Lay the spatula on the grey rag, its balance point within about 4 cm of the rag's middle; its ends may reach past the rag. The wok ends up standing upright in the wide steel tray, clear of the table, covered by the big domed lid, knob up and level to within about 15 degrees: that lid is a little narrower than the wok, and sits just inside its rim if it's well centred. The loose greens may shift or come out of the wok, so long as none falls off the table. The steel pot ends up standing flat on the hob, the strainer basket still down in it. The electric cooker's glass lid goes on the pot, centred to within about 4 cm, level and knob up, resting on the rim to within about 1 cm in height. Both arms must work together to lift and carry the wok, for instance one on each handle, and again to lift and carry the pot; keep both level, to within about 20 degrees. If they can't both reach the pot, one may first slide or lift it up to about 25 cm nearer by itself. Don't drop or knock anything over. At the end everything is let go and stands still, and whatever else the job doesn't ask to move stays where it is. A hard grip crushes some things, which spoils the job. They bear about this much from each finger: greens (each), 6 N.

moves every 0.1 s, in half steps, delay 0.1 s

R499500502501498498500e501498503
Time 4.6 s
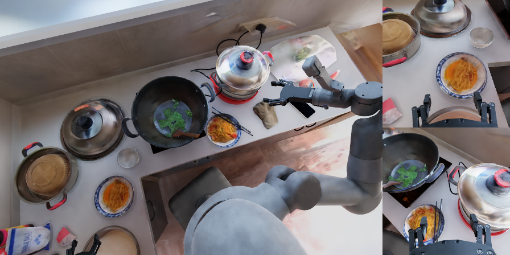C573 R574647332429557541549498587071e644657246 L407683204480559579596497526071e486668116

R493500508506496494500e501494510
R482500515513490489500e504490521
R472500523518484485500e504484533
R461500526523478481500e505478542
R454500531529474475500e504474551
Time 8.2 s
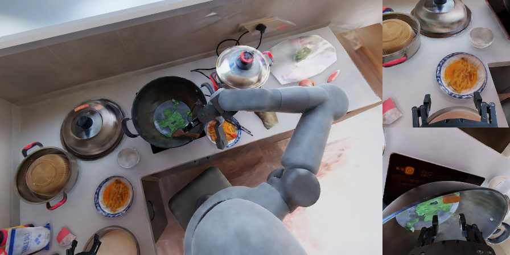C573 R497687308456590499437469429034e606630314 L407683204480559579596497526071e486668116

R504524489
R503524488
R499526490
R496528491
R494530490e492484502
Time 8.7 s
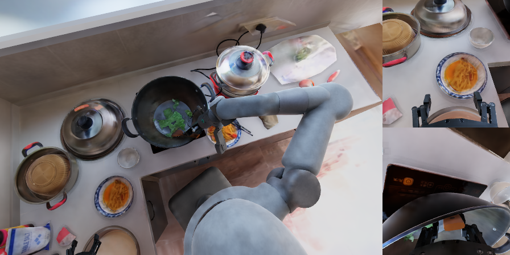C573 R497693307456590500437469429034e606628314 L407683204480559579596497526071e486668116

R495530488e490482501
R498522496
R498510496500500500466
R499504497500500500466
R499500497500500500478
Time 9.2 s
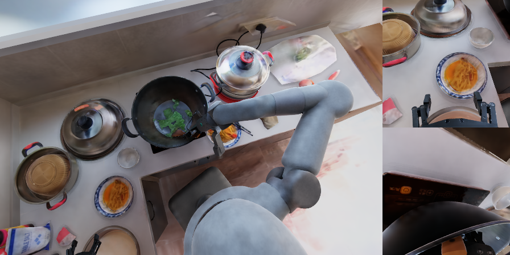C573 R496698305456590500437469428020e604626314 L407683204480559579596497526071e486668116

R499500497499500502480
R499502497499500502480
R501502498498500499480
R501472498
R501440498
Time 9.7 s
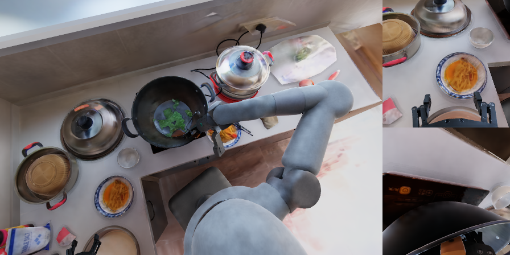C573 R497697304457590499437469429020e605625314 L407683204480559579596497526071e486668116

R502404504
R509386508505498503490
R529382510508496502490
R545388506508496498490
R561396503509494496490
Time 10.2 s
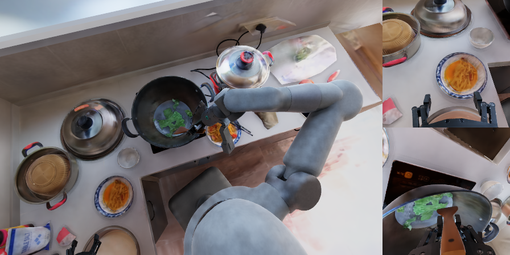C573 R504672303460592498439472426020e610620309 L407683204480559579596497526071e486668116

R571404502511492497490
R582416502511490497490e562474446
R588424501511488497490e570448421
R558448504510496499490e549460441
R529466506506500501490e527482467
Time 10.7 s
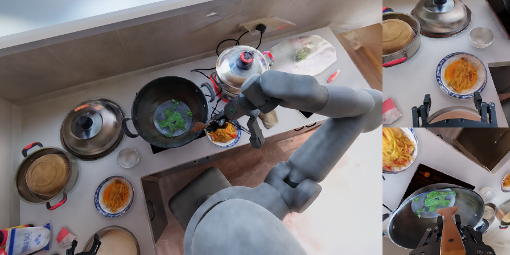C573 R520657302465593500444479420020e619615301 L407683204480559579596497526071e486668116

R506484506
R500496504
R501498503
R499496502
R499496502
hold
